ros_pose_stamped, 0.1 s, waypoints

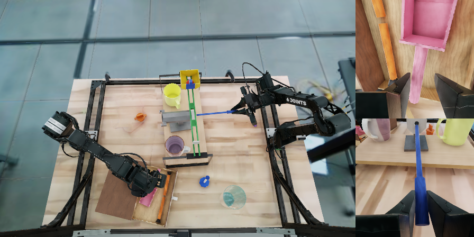R 142 -250 102, -13 88 -46, 99 15 0, 13. L -152 130 46, 4 -39 -92, 30 88 -36, 30. Camera -304 5 1036, 40 1 -92, -1 -100 -2
right_pose: {position: {x: 0.1416, y: -0.2501, z: 0.1016}, orientation: {x: -0.557, y: -0.646, z: -0.341, w: 0.394}}
right_gripper: {position: 0.0134}
left_pose: {position: {x: -0.1520, y: 0.1301, z: 0.0461}, orientation: {x: 0.145, y: 0.969, z: -0.195, w: 0.049}}
left_gripper: {position: 0.0301}

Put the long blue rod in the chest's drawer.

right_pose: {position: {x: 0.1417, y: -0.2502, z: 0.1019}, orientation: {x: -0.557, y: -0.646, z: -0.339, w: 0.397}}
right_gripper: {position: 0.0000}
left_pose: {position: {x: -0.1516, y: 0.1332, z: 0.0603}, orientation: {x: 0.147, y: 0.968, z: -0.198, w: 0.046}}
left_gripper: {position: 0.0305}
